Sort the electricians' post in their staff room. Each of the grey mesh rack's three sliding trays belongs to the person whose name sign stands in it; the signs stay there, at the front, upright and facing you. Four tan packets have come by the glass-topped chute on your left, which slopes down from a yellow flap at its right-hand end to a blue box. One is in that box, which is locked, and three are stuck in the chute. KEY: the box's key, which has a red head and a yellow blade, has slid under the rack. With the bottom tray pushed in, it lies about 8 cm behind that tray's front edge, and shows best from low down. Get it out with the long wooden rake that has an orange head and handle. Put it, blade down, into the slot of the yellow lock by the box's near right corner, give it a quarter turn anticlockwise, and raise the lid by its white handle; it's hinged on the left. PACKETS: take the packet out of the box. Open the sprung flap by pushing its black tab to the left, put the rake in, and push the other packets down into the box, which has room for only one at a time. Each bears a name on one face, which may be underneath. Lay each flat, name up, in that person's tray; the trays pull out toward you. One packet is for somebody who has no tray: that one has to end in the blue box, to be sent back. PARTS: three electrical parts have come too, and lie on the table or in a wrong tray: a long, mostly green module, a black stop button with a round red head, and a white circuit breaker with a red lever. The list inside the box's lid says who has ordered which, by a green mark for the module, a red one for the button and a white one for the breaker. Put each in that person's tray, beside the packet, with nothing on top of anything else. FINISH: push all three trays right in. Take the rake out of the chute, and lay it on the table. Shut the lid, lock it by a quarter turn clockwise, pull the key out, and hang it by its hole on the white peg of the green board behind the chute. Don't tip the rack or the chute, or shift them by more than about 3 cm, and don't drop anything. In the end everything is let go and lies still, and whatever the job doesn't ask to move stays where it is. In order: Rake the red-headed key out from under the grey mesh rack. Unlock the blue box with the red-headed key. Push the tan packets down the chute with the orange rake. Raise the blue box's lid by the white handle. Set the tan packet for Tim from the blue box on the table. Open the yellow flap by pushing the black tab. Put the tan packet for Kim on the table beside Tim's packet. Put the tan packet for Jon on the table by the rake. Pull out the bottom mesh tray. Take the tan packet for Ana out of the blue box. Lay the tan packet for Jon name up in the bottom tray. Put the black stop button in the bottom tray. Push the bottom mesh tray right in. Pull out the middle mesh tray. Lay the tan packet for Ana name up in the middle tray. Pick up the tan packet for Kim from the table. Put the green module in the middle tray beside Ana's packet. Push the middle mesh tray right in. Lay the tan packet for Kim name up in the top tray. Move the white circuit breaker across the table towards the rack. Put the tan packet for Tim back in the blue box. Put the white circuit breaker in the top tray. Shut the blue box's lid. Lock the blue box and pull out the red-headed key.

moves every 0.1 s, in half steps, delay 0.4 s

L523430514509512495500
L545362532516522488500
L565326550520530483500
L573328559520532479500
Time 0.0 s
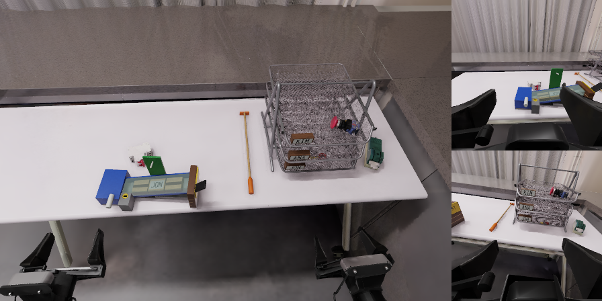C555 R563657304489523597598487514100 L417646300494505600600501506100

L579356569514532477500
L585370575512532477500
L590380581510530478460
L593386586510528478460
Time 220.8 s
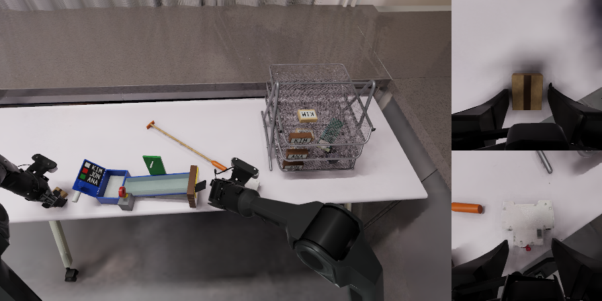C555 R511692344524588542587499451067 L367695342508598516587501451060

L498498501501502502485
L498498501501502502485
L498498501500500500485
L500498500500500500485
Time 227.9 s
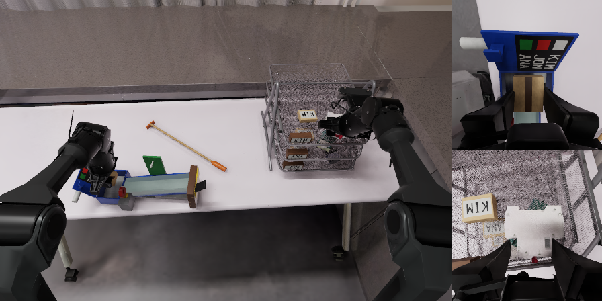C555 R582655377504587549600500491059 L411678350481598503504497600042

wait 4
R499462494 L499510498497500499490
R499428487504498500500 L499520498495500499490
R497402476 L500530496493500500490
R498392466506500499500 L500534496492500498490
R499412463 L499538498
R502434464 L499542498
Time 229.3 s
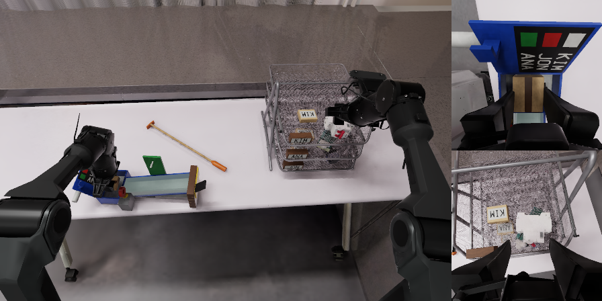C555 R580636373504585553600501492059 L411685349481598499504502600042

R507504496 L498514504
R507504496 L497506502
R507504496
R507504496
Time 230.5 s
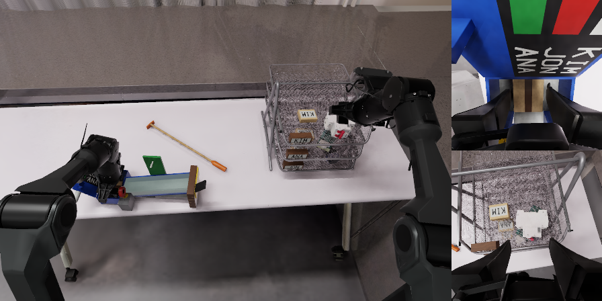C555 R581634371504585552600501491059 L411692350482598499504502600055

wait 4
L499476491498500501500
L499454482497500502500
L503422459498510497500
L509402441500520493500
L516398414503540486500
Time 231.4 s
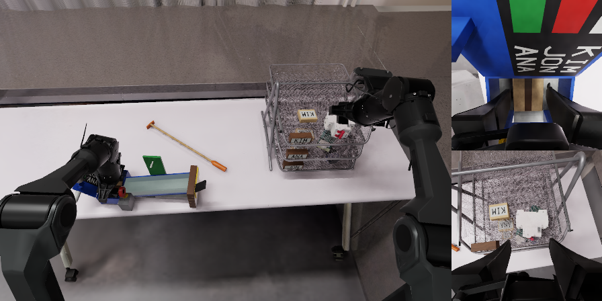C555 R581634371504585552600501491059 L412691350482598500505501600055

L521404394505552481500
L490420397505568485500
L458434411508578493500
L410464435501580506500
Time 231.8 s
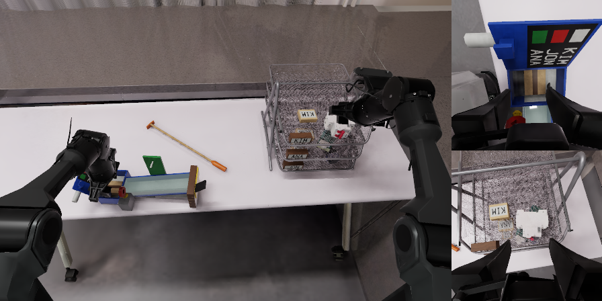C555 R581634371504585552600501491059 L413675342486599504515498599055

L380488451495578515500
L398520473498582515500
L426540486502590511500
L471550515513596511492
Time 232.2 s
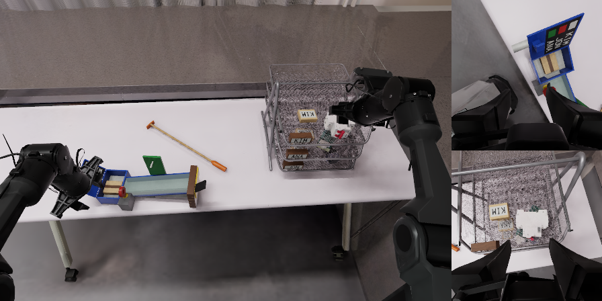C555 R581634371504585552600501491059 L407661326494599513551492585055

L500550539525598511492
L513542553530588512485
L512532556534576514485
L506518552531556517487
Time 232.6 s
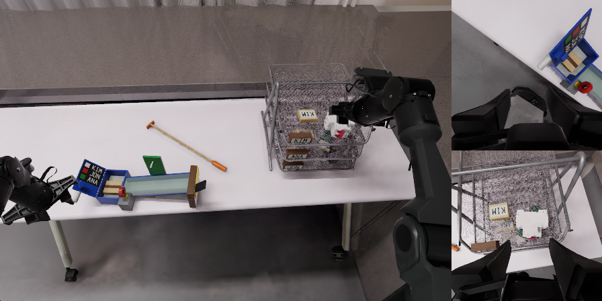C555 R581634371504585552600501491059 L392664320493598516586497552052

L499508549528542516494
L496502540520522509500
L497502530514508503500
L496504521509498499500
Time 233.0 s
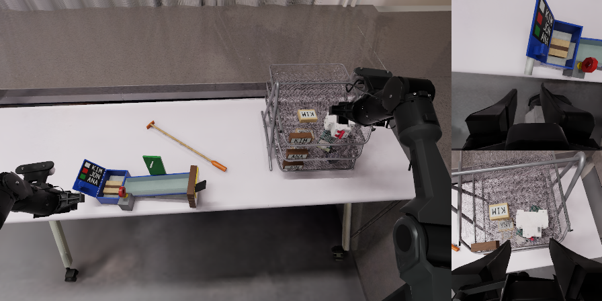C555 R581634371504585552600501491059 L394669326498595533600500505032

L497504518506496499500
L495504519506494499500
L495504519506494499500
L496504516505496497500
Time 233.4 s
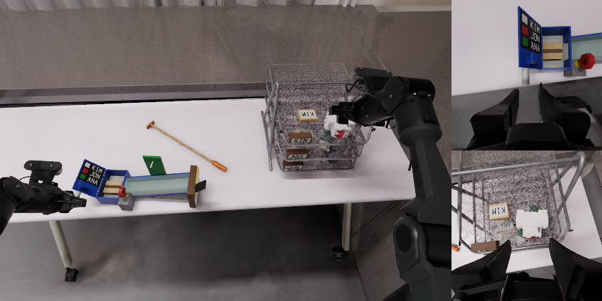C555 R581634371504585552600501491059 L394669328498592539600505494030

L499506510
L500506507
L499502505
hold
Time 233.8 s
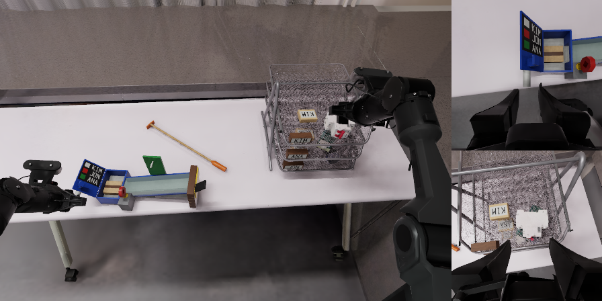C555 R581634371504585552600501491059 L394669330497591541600505496030

L499496503
L499496503
hold
hold
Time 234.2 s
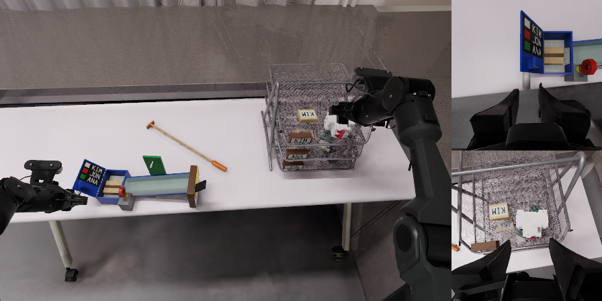C555 R581634371504585552600501491059 L394670330498591541600504496030

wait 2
L502518511
L503538521
L503546524
L504544523
L506530510500500500492
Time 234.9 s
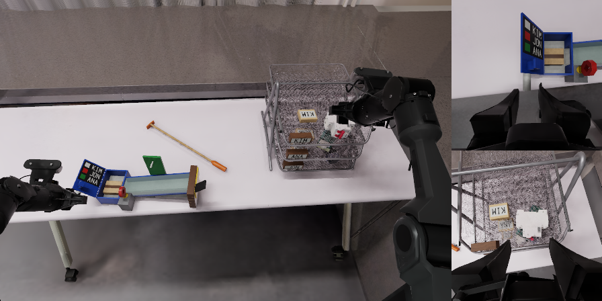C555 R581634371504585552600501491059 L394670331498591541600504496030

L507518500497500499492
L518504491497502507489
L529496490497502514492
L537490487498500520500
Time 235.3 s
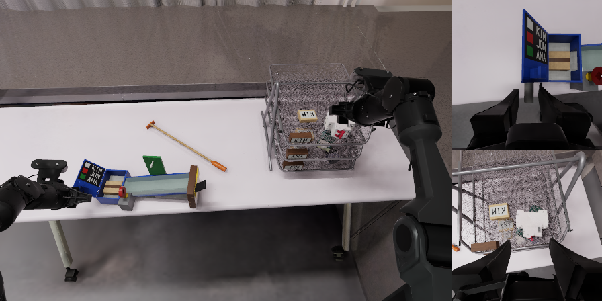C555 R581634371504585552600501491059 L393676335498591542600504497027

L544488488499500522500
L548496487498502520500
L544502488498502520500
L538504489501500521500
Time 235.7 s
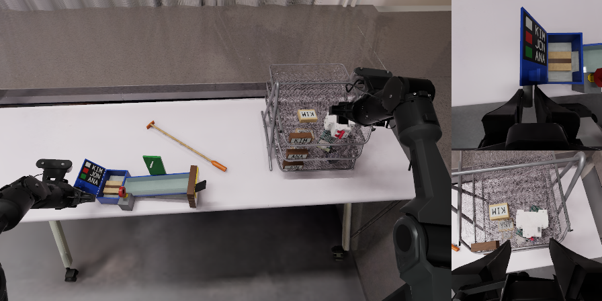C555 R581634371504585552600501491059 L395676336492590542599511497016

L533502492502500522500
L529504494503502524500
L527508495503502524500
L525512495503502524500
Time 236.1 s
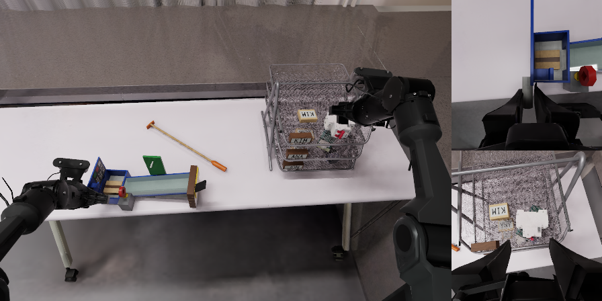C555 R581634371504585552600501491059 L403676334483590540598520497016

L523518496502502527500
L519528493500502528500
L514532492500502531500
L506530490499500529500
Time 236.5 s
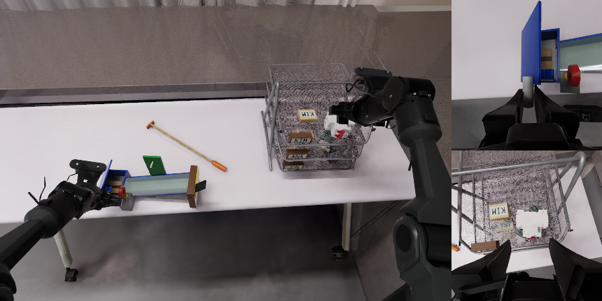C555 R581634371504585552600501491059 L409676335474587542595530497016

L499526491499500529500
L493522492499500529500
L490520492499502526500
L490516492498502520500
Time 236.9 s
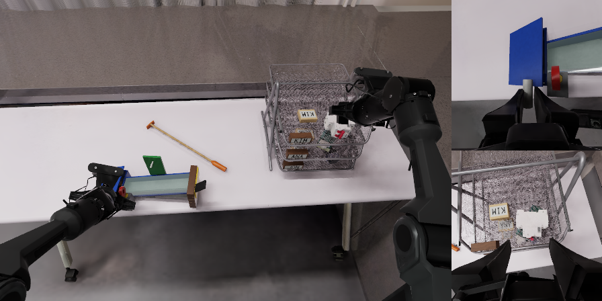C555 R581634371504585552600501491059 L414681335466583544592539497016

L490516492496504516500
L490516492494504513508
L490516492494504513508
L490516492493506511505
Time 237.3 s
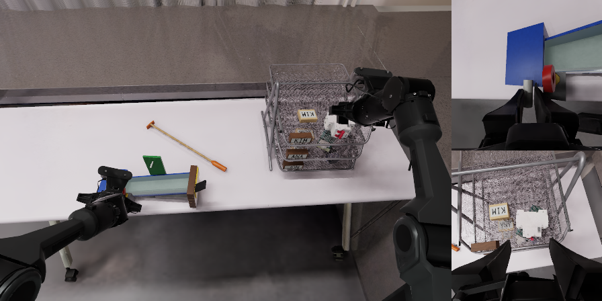C555 R581634371504585552600501491059 L414682335458579545588547500016

L495518491493506509500
L495518491493508509500
L495518491492508510500
L495518491492506510500
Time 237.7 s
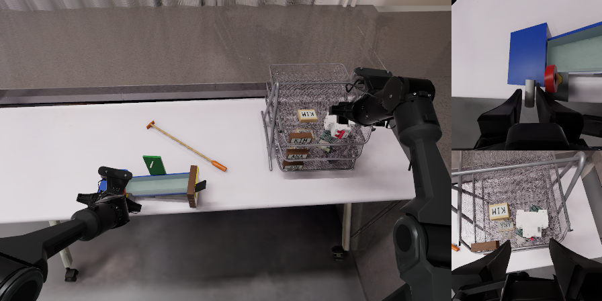C555 R581634371504585552600501491059 L414682335456578545587549502022

L495518491492508510500
L495518491492508510500
L495518491493508509500
L495518491493506509500
L495518491492506510500
L495518491492508510500
L495518491493508511500
L495518491492508510500
L495518491493506509500
L495518491492508510500
L495518491492508510500
L495518491492508510500
L506494490495508508500
L518468487497506507500
L525436483499502505500
L524402481505496504500
L507412496512462493500
L485436506515432482500
L475464513514410473522
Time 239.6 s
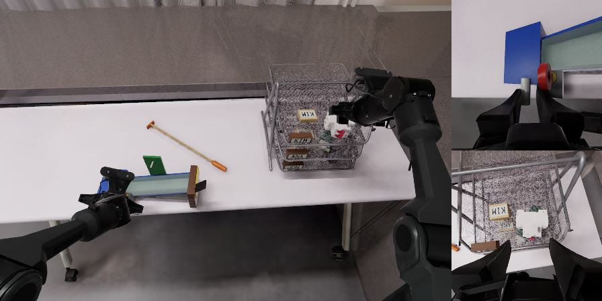C555 R581634371504585552600501491059 L418680334459580544589546499023

L472482512512404470523
L475492508510400471512
L479494508509400472500
L485496506508400470500
